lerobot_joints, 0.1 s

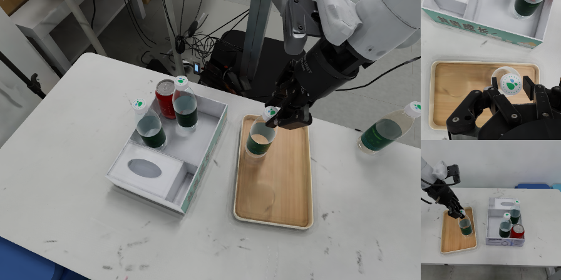R joints 91 70 110 -106 -7 -56 -33, 399 36 188, 24 -29 -93, -78 -63 0, 41. Camera 685 126 595, -34 -31 -89, -68 74 0
{"j1.pos": 90.9, "j2.pos": 69.7, "j3.pos": 109.7, "j4.pos": -106.3, "j5.pos": -6.8, "j6.pos": -55.7, "j7.pos": -32.8, "grip.pos": 48}

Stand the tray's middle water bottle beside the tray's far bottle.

{"j1.pos": 90.9, "j2.pos": 69.6, "j3.pos": 109.6, "j4.pos": -106.5, "j5.pos": -6.8, "j6.pos": -55.5, "j7.pos": -32.8, "grip.pos": 24}
